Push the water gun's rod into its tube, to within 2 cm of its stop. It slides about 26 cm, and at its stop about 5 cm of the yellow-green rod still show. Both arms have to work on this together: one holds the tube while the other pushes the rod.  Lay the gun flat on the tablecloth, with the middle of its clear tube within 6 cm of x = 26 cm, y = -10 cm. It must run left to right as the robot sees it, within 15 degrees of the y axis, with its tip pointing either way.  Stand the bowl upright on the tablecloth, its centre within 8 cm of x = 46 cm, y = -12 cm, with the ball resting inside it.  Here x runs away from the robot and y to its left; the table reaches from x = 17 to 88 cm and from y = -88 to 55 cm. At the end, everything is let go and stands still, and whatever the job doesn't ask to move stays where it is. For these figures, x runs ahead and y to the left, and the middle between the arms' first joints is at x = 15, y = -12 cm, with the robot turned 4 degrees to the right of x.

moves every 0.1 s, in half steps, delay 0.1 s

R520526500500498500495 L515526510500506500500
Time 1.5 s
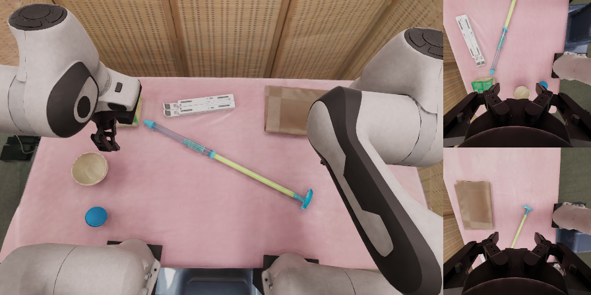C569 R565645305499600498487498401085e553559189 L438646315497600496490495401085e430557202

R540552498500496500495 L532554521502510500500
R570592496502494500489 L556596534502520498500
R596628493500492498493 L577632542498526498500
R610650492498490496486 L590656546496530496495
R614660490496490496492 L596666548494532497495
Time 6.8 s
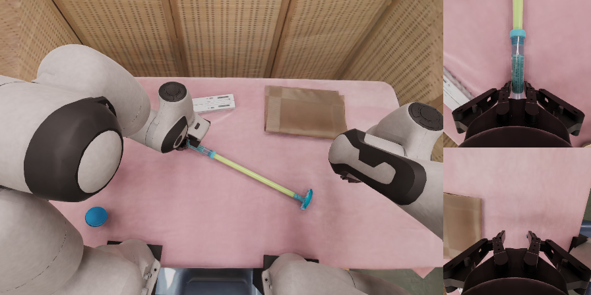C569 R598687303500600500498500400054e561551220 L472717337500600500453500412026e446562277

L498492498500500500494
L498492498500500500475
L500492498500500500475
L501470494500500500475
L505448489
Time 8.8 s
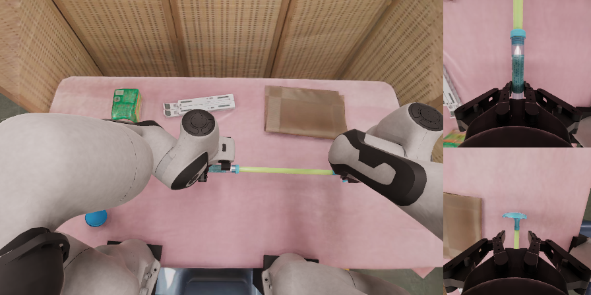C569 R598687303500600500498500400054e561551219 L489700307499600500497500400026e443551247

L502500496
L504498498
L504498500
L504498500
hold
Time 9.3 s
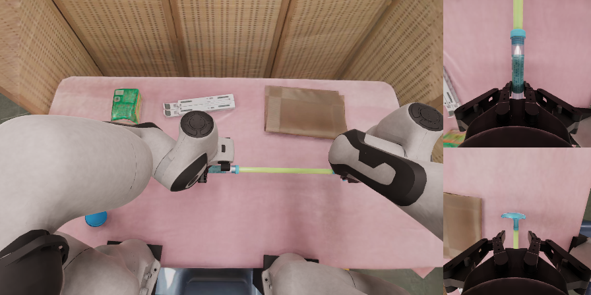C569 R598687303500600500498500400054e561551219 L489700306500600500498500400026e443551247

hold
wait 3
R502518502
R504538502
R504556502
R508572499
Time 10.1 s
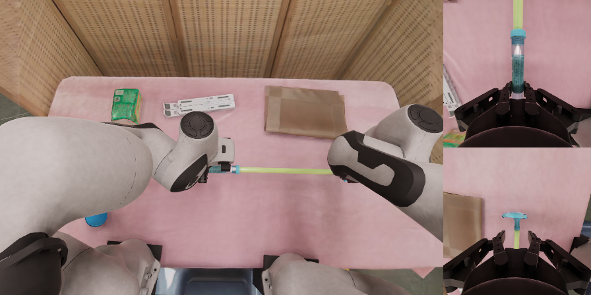C569 R597689303501600502498502400054e562551221 L489700306500600501497501400026e443551247

R510580501
R512584503
R513566505496500502493
R511548507496498500493
R509530509496498500485
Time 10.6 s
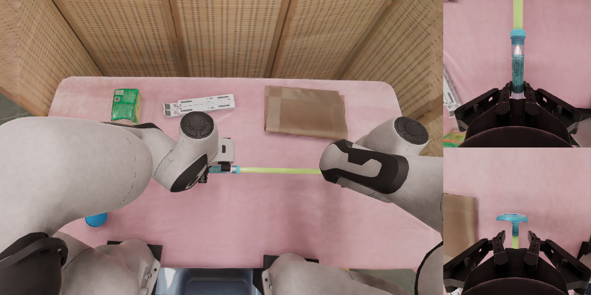C569 R598699302501600501497501400048e564552230 L489700306500600501497501400026e443551247

R507516511496498502492
R507510513498498502485
R507510513498498502492
R507512511498500500485
R505512508496500500491
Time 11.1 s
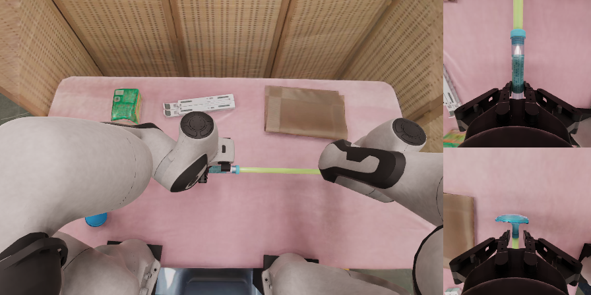C569 R598700303500600501498501400032e565552233 L489700306500600501497501400026e443551247

R504512504496500500468
R502508502498500500475
R500502500500500500476
R500496498500500500483
R474494499502500500483
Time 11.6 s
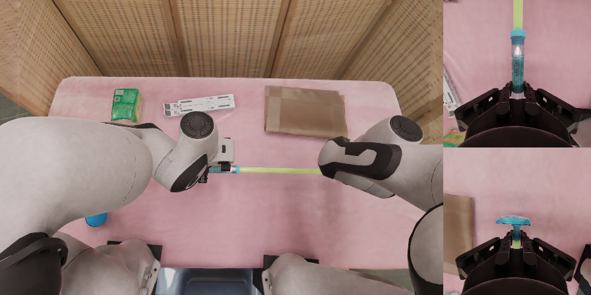C569 R599702304500600499498499400017e565553237 L489700306500600501498501400026e443551247

R448492500502500500483
R415492499
R389490498
R375488496
R372484492 L506500499
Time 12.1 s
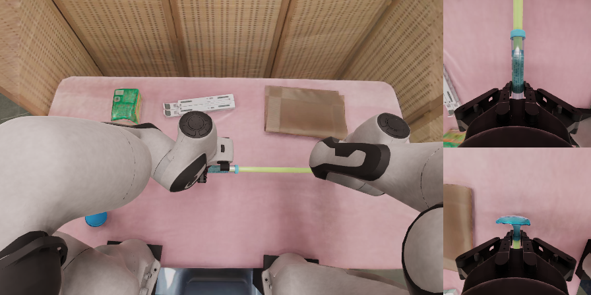C569 R588703305500600498499498400017e563552237 L488700306500600500499500400026e443551247

R376480491 L506500499
R380478489 L506500499
R382478491 L506500499
R382480491 L506500499
R384480491 L504500500
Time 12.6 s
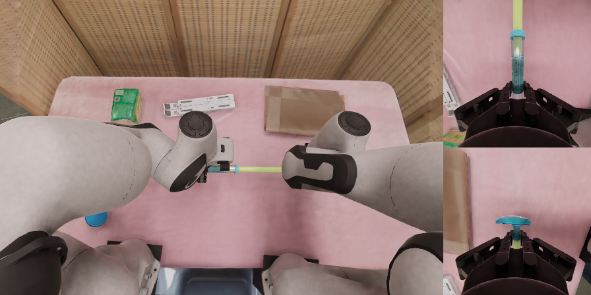C569 R568702305500600498499498400017e559552234 L488700306500600500498500400026e443551247

R384480493 L504500500
R386478492
R389478494
R393478494
R397478495
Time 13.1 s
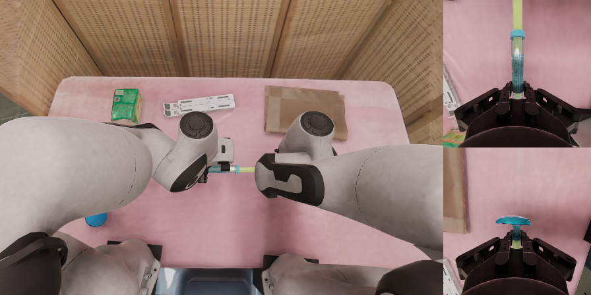C569 R548702305500600498499498400017e555552233 L489700306500600501498501400026e443551247

R415480497
R432480499
R446482502 L496500502
R452484503 L494502503
R464484502 L494502501
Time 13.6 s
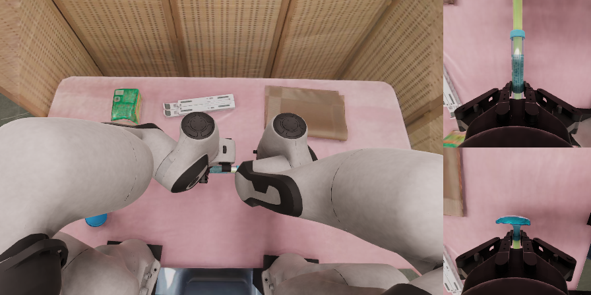C569 R536701305500600499497499400017e553552233 L490700306500600501496501400026e443551247

R474486501 L492502501
R482488502 L492502501
R488488501 L492502501
R488488501 L492502501
R488488501 L492502501
R490488501 L494502501
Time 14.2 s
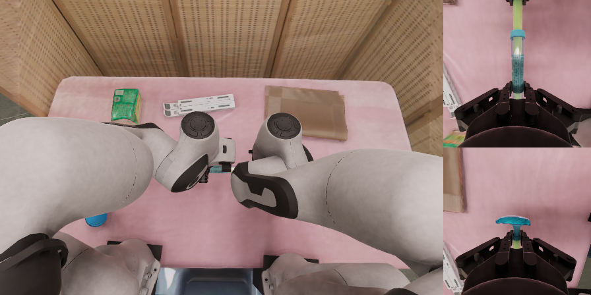C569 R533701305500600499498499400017e552552233 L489700306500600501497501400026e443551247

R492488501 L496502500
R496490500
R498490500
R500492500 L504500500
R502492500 L504500500
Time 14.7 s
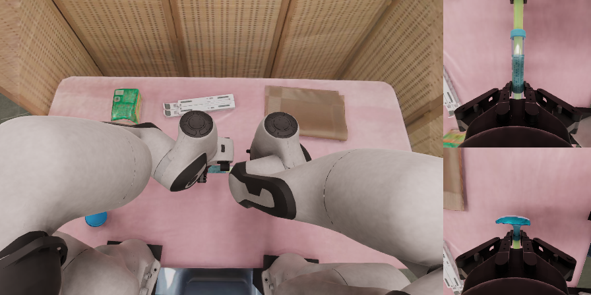C569 R532700305500600499498499400017e552552232 L488700306500600500498500400026e443551247

R502492500 L504500500
R502492500502500500540 L506500499
R502490500502500500540 L506500499
R502490500502500500540 L506500499
R506492497500502500534 L506500499
R513468493498504500522 L504500500
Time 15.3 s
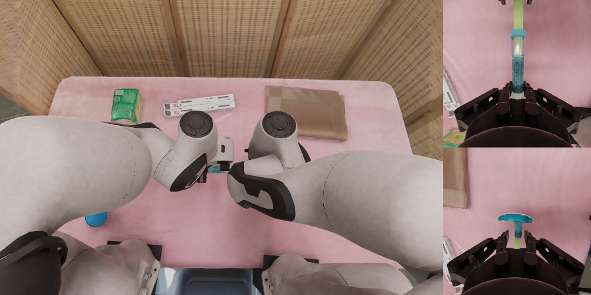C569 R531699306500600501499501400049e552551229 L488700306500600500497500400026e443551247

R515440490498504500511 L504500502
R542404493498502500505
R566376497500500500505
R608378496502500500513 L511504475
R640392495504500502508 L520508445
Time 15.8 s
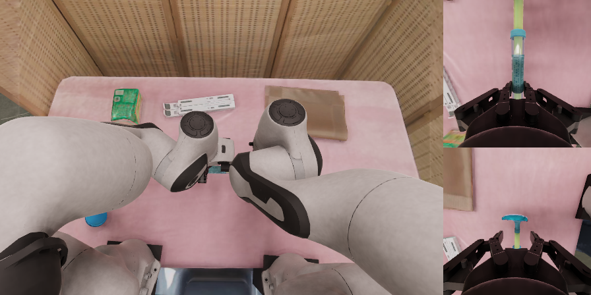C569 R536684305500600498497498400065e555552215 L489700306500600500497500400026e443551246

R660412492504498500516 L533514398
R670430489502498498508 L539520361
R650450488500496496512 L542520336
R626462490 L540516331
R582480497498496496500 L533510341502494498490
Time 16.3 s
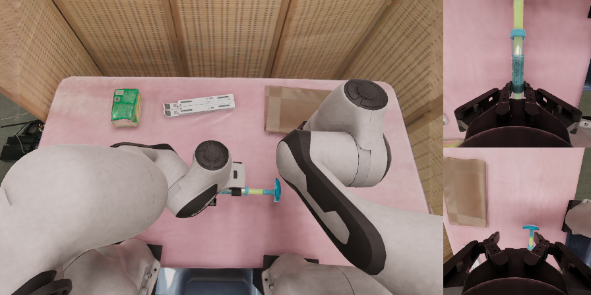C569 R561668304498600501496501400085e557556196 L498705283499600499495499400026e446551243

R550494499497496494500 L530504354504494498490
R530506501497496494500 L517512396504494498490
R524510499497494494500 L508522431506494497490
R524510497497494494500 L497532470504494498490
R524510497497494494500 L491544491502494500490
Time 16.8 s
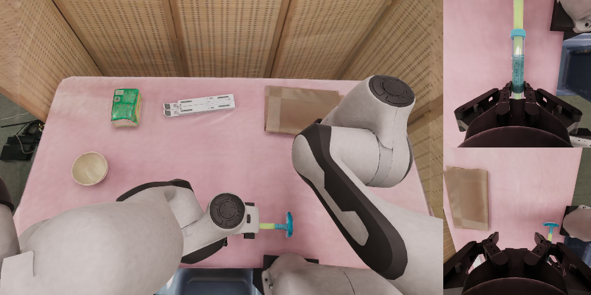C569 R565666304499600501496501400085e557556193 L504708262500600502494502400026e449552240

R520510498498496496500 L490546501496494500490
R514510498 L492544503494492501490
R508510499 L496540502492492501490
R504510500 L502534502494492501490
R500508502 L508524499496494500490
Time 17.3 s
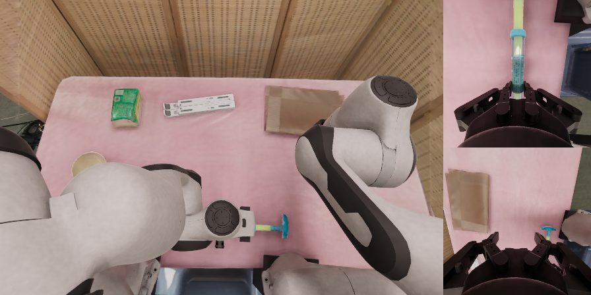C569 R567666304500600501498501400085e557556194 L501714262500600501496501400026e453553248

R500506502 L510516497
R498504504 L510510499
R498500504 L508506501
R499498506 L506504503
R499496506 L506504503
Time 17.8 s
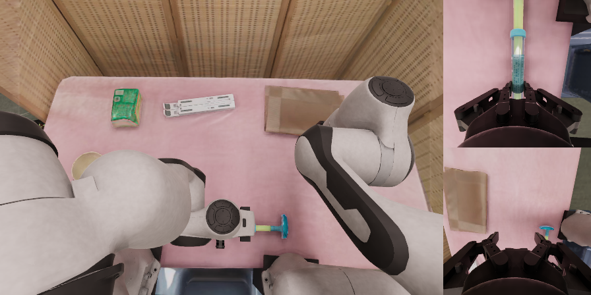C569 R567667304500600499498499400085e557556195 L502716262500600500496500400026e456555251

R498498504 L504504502
L504504500
L502504500
hold
hold
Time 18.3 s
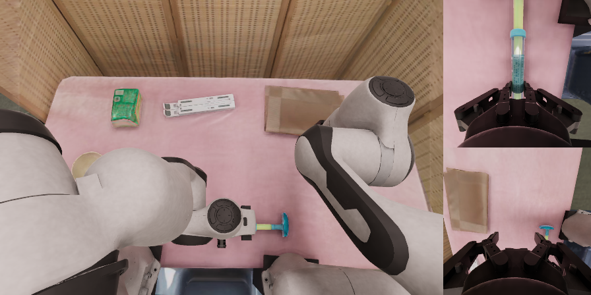C569 R567667304500600500498500400085e557556195 L503716262500600500498500400026e457555252

hold
hold
hold
L500498500500502500540
L500498500500502500540
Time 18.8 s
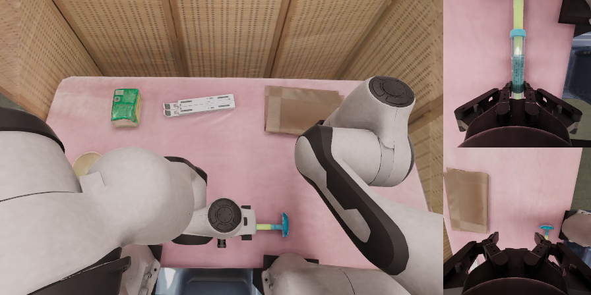C569 R567667304500600500498500400085e557556195 L503716262500600500498500400026e457555252

L500498500500502500540
L498498500500500500540
L498466500500500500536
L498432500500500500523
L489386507502504500510e372462303
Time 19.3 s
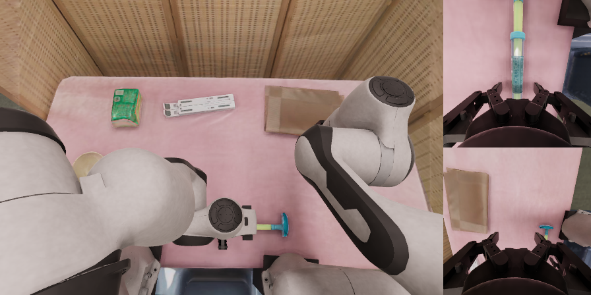C569 R567667304500600500498500400085e557556195 L505716261501600498499498400085e454554248

L474342519504506502500e314466251
L435350553496518500500e315470279
L406366583487528495500e330478326
L378402602481534488500e363490386
L356444614476532485500
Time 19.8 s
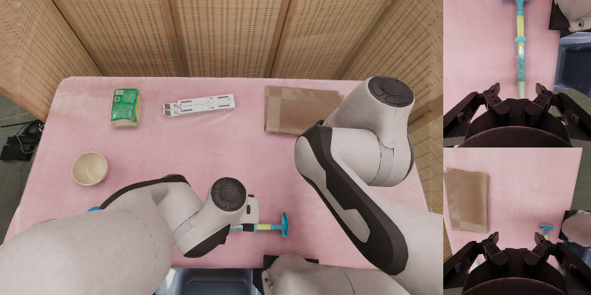C569 R567667304500600500498500400085e557556195 L498698270498600492488492401085e441550232

L341482606476526481500
L341504592476522481500
L341510574484520480500
L340508562490520479500
L338508546494520479500
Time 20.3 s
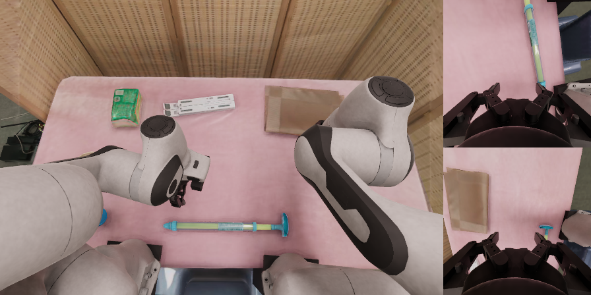C569 R567667304500600500498500400085e557556195 L470696291509598481473484405085e430550229

L337508534495518476500
L333506516498518480500
L331506502500518482500
L333506484500520484500
L336504474500520484500
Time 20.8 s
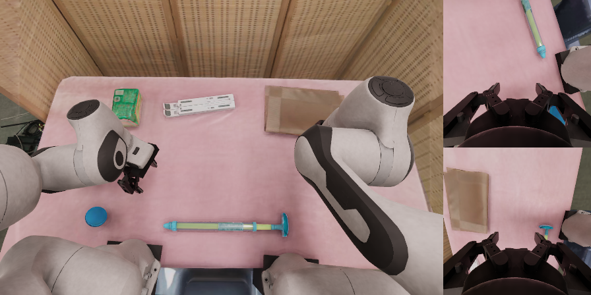C569 R567667304500600500498500400085e557556195 L438697297519596480461488409085e425550230

L342502457496520484500
L345500445492522483500
L353500426490524483500
L357502411488526481500
L383506410486526483500
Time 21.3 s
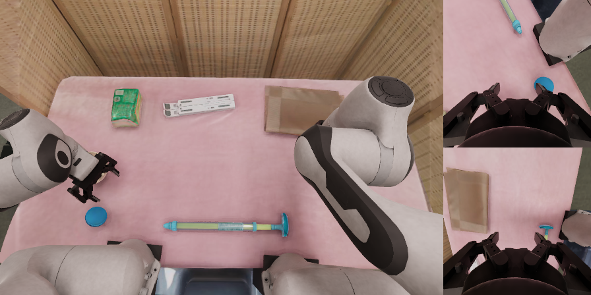C569 R567667304500600500498500400085e557556195 L409697287525594475449491415085e422550228

L406506414486524483500
L445506442489518489500
L474504465491512493500
L492504483494508497500
L501502488496508496500
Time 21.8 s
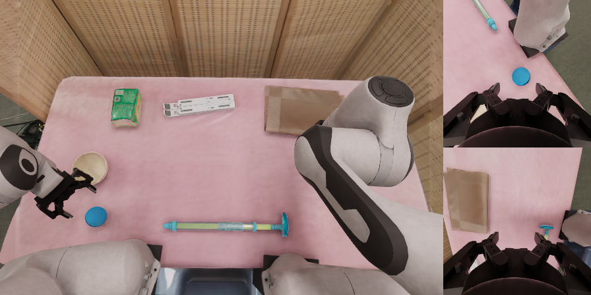C569 R567667304500600500498500400085e557556195 L397697278527591470442490419085e421551229

L501500490496506496500
L501500492498506496500
L501500494498504496500
L500500496
hold
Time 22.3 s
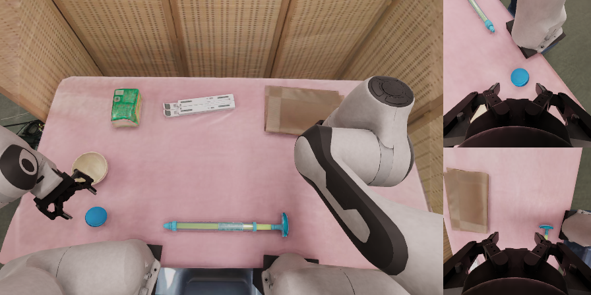C569 R567667304500600500498500400085e557556195 L397697277528590468440490421085e420551230

hold
hold
hold
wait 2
L507526489502500498500
L512552477504502498500
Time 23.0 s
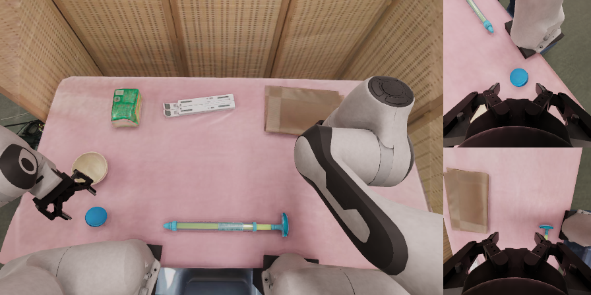C569 R567667304500600500498500400085e557556195 L397697276528590467439490421085e420551233

L517576468
L526590463504502498500
L530590462
L529584467
L520558478500500502493
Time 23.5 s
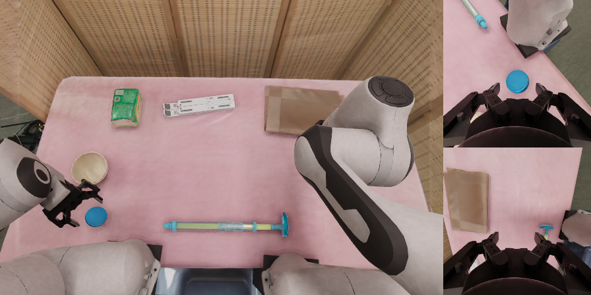C569 R567667304500600500498500400085e557556195 L399710271530590469438494422085e418551243

L513536487500500502493
L508518495500498502486
L508508503504496502492
L507502507506496501460
L507502509506496501460
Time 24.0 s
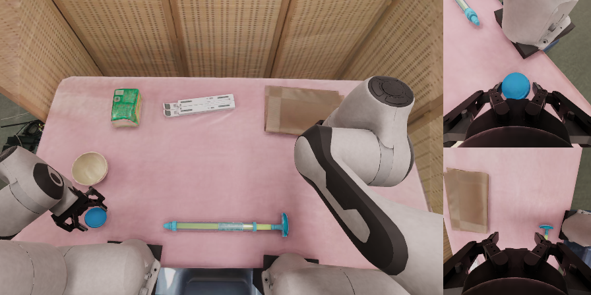C569 R567667304500600500498500400085e557556195 L400714269529590466437491423068e418553253

L509500507504498500460
L510500503504498500460
L510472501502500500460
L508444499502500500460
L507398507502498500460
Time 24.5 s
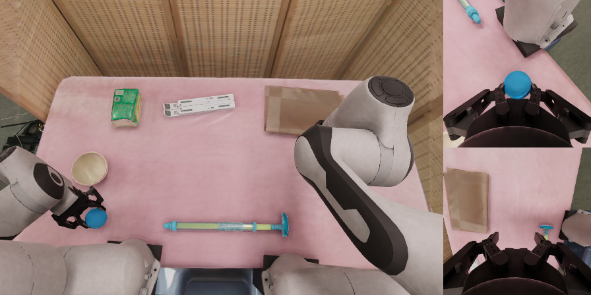C569 R567667304500600500498500400085e557556195 L400714269528590466436491424052e419552248

L506360519504494500490
L490370559519492508490
L474392595532494521490
L459430621538496530490
L456462630534498536490
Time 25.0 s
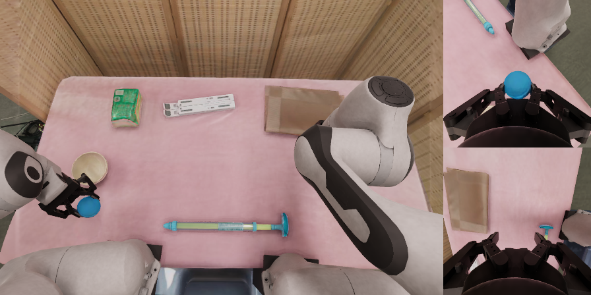C569 R567667304500600500498500400085e557556195 L400696281525594478437498422052e421551225

L450484634530498539490
L449496636526500539490
L451502618520500534490
L451506600513500529490
L456510561504498522490
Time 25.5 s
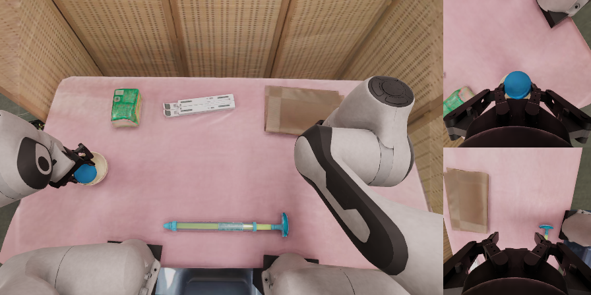C569 R567667304500600500498500400085e557556195 L395693306507600501437505423052e422551225

L465510532498498514490
L471506513495496511490
L476502505495496507490
L480500504495496507490
L480498504495496507490
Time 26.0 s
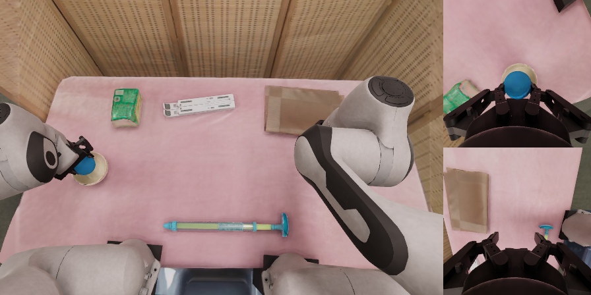C569 R567667304500600500498500400085e557556195 L392694309503600502437503423052e421550232

L482500502495496507490
L486502500496498504490
L492502497
L495502494
L497500494
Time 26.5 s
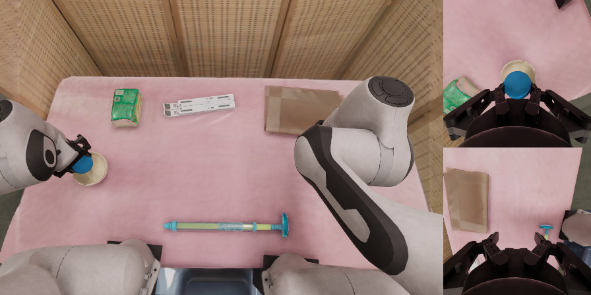C569 R567667304500600500498500400085e557556195 L390694310500600501438500422052e421550234

L500498496
hold
hold
hold
hold
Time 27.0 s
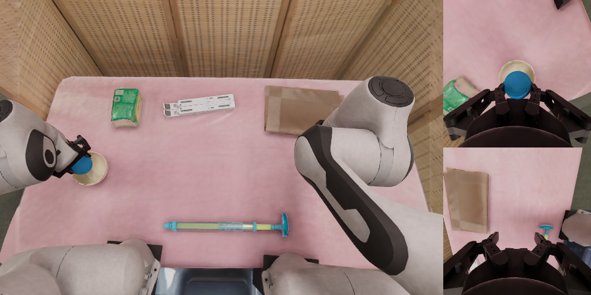C569 R567667304500600500498500400085e557556195 L390694310500600500438500422052e421550234

L502498500
L504498500
L502498500
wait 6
L502526502
L502554504
L503574506
L502590502
L498594500
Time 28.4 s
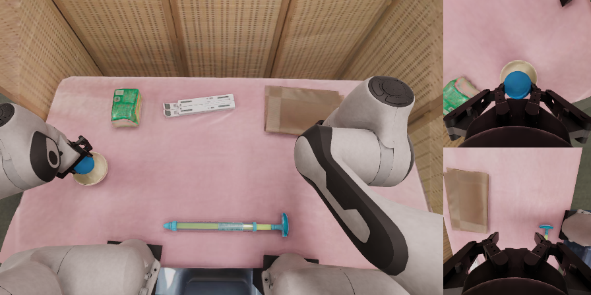C569 R567667304500600500498500400085e557556195 L391699311502600502438503421052e422551240

L492594499494502503490
L488570499494502505490
L484548502495502507490
L483528508497502508516
L485516512501502506516
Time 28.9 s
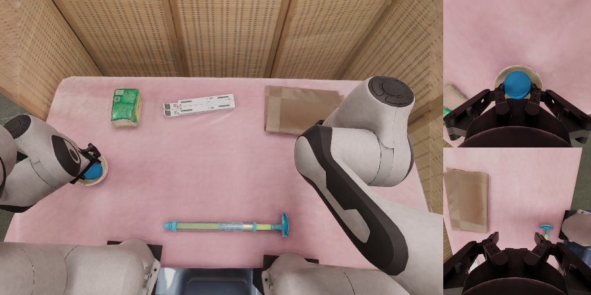C569 R567667304500600500498500400085e557556195 L392709309502600500438501421052e423553256

L487510511500502504516
L489512507500502504509
L490476505
L492442503
L517420530487498511486e487482401
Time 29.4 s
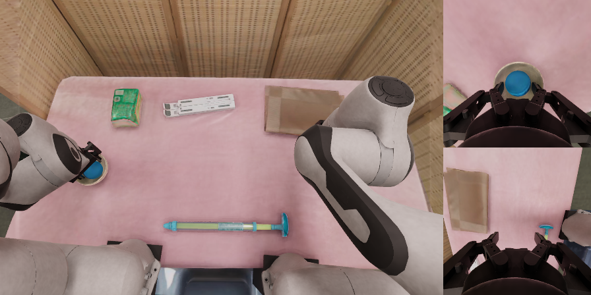C569 R567667304500600500498500400085e557556195 L390709311499600499436499423067e423553256

L549404557479494514486e501482413
L569414577478494519477
L569436581476496523489
L544466550482498518490
L516488520487498513500
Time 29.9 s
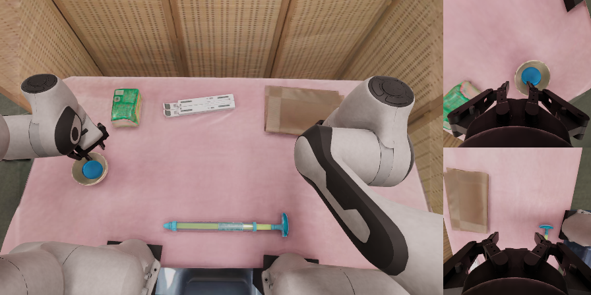C569 R567667304500600500498500400085e557556195 L402696324491599487437484424042e425551250

L488502497493496509500
L474504487495496507500
L474500485495496507500
L477496488497496506500
L481496492496496504500
